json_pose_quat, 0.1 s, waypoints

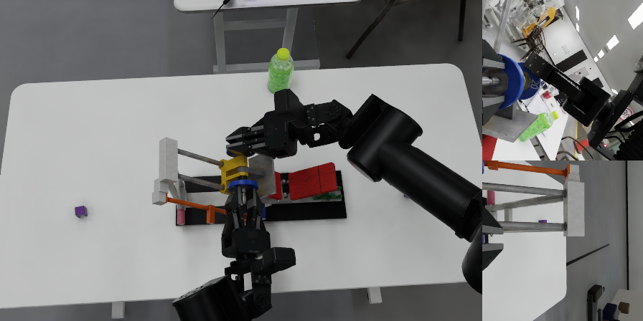R 538 15 227, 2 91 -41, 100 -2 0, 10. L 440 3 191, 100 -2 0, -2 -87 -50, 29. Camera 154 25 1107, 37 -2 -93, -6 -100 0
{"right": {"position": [0.538, 0.015, 0.227], "rotation": [0.378, -0.601, -0.587, -0.389], "gripper": 0.010}, "left": {"position": [0.440, 0.003, 0.191], "rotation": [0.177, -0.682, 0.190, -0.683], "gripper": 0.029}}

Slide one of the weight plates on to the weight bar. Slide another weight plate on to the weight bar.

{"right": {"position": [0.527, 0.015, 0.226], "rotation": [0.378, -0.603, -0.588, -0.384], "gripper": 0.000}, "left": {"position": [0.439, 0.002, 0.192], "rotation": [0.178, -0.682, 0.190, -0.683], "gripper": 0.028}}
